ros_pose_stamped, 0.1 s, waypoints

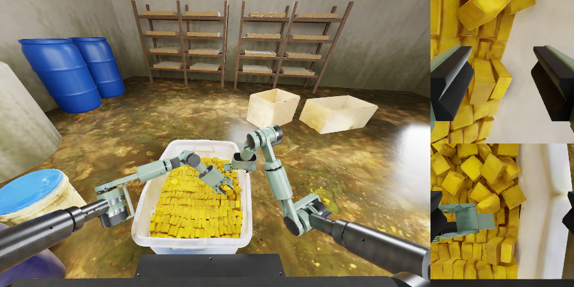R 623 -139 441, 41 -1 -91, -1 -100 1, 75. L 600 -93 312, -1 -63 -77, 22 -75 62, 43. Base. Camera 102 -2 1027, 79 -2 -61, -1 -100 2
right_pose: {position: {x: 0.6227, y: -0.1385, z: 0.4412}, orientation: {x: 0.978, y: -0.002, z: 0.209, w: 0.004}}
right_gripper: {position: 0.0754}
left_pose: {position: {x: 0.6002, y: -0.0926, z: 0.3115}, orientation: {x: 0.936, y: 0.105, z: -0.041, w: 0.335}}
left_gripper: {position: 0.0431}
base: {forward: 0.0000, left: 0.0000, turn_left: 0.000}

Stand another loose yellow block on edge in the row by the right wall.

right_pose: {position: {x: 0.6225, y: -0.1385, z: 0.4410}, orientation: {x: 0.977, y: -0.001, z: 0.212, w: 0.004}}
left_pose: {position: {x: 0.6104, y: -0.0888, z: 0.3125}, orientation: {x: 0.947, y: -0.038, z: 0.032, w: 0.318}}
left_gripper: {position: 0.0424}
base: {forward: 0.0000, left: 0.0000, turn_left: 0.001}
